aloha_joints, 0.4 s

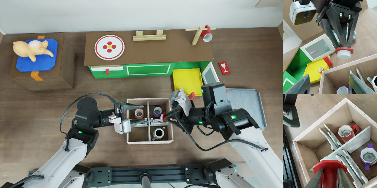R joints 14 63 43 -44 -44 -24, 203 -78 180, 14 76 -64, 78 -48 -40, 13. L joints -18 70 19 36 65 43, 216 24 200, 14 -98 -12, -88 -6 -48, 43. Camera 68 28 791, 35 -1 -94, -3 -100 0
[-0.314, 1.215, 0.332, 0.620, 1.129, 0.743, 0.46, 0.241, 1.091, 0.755, -0.766, -0.773, -0.415, 0.14]

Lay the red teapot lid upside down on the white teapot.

[-0.382, 1.321, 0.342, 0.738, 1.160, 0.732, 0.47, 0.148, 1.130, 0.742, -0.758, -0.988, -0.695, 0.08]
